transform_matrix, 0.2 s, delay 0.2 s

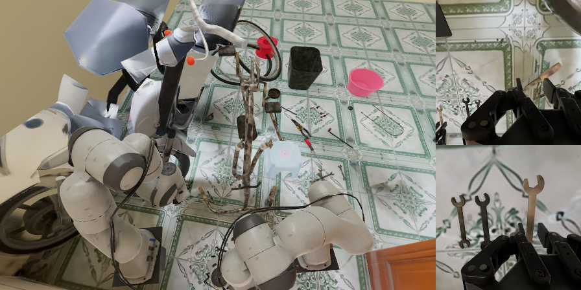R -156 15 80, -1 -4 -100, -96 29 0, 27. L 235 210 278, -1 0 -100, 96 -27 -1, 39. Camera -167 18 1434, 53 -2 -85, -7 -100 -2
right matrix: -0.290 -0.957 -0.008 -0.156 -0.956 0.290 -0.041 0.015 0.041 -0.004 -0.999 0.080; gripper: 0.027
left matrix: 0.267 0.964 -0.007 0.235 0.964 -0.267 -0.002 0.210 -0.004 -0.006 -1.000 0.278; gripper: 0.039

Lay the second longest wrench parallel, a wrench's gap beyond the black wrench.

right matrix: -0.273 -0.962 0.000 -0.165 -0.962 0.273 -0.008 0.029 0.008 -0.002 -1.000 0.014; gripper: 0.000
left matrix: 0.267 0.964 -0.007 0.235 0.964 -0.267 -0.001 0.209 -0.003 -0.006 -1.000 0.278; gripper: 0.038
